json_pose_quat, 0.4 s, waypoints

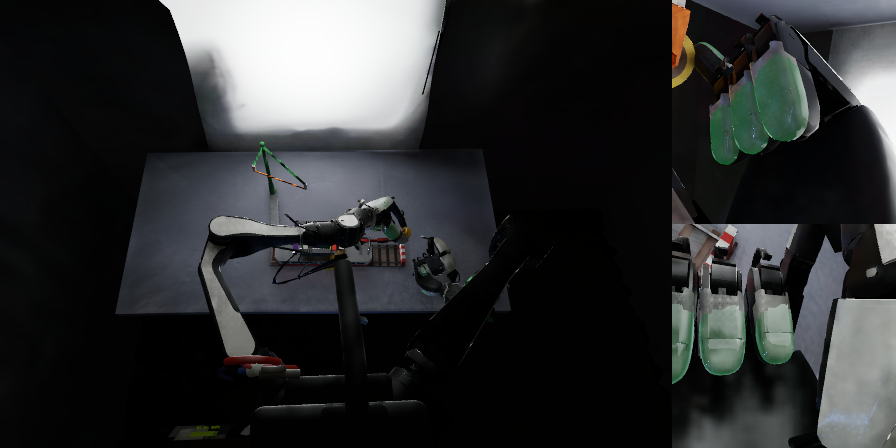R 350 -288 156, 95 -27 15, -25 -38 89, 15, tips 31 86 67, 35 47 73, 15 70 -3, 30 67 -19, 44 66 -31. L 375 -201 165, -30 -76 -58, 94 -14 -31, 36, tips 6 -105 87, 6 -43 90, 16 -80 19, 36 -79 13, 54 -79 7. Camera -132 25 1203, 46 -3 -89, -1 -100 2
{"right": {"position": [0.350, -0.288, 0.156], "rotation": [0.488, 0.593, 0.269, 0.582], "gripper": 0.015, "thumb": [0.031, 0.086, 0.067], "index": [0.035, 0.047, 0.073], "middle": [0.015, 0.070, -0.003], "ring": [0.030, 0.067, -0.019], "little": [0.044, 0.066, -0.031]}, "left": {"position": [0.375, -0.201, 0.165], "rotation": [0.178, 0.625, 0.631, -0.423], "gripper": 0.036, "thumb": [0.006, -0.105, 0.087], "index": [0.006, -0.043, 0.090], "middle": [0.016, -0.080, 0.019], "ring": [0.036, -0.079, 0.013], "little": [0.054, -0.079, 0.007]}}

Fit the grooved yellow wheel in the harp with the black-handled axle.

{"right": {"position": [0.352, -0.279, 0.151], "rotation": [0.486, 0.596, 0.278, 0.576], "gripper": 0.000}, "left": {"position": [0.375, -0.201, 0.164], "rotation": [0.179, 0.625, 0.631, -0.423], "gripper": 0.000}}
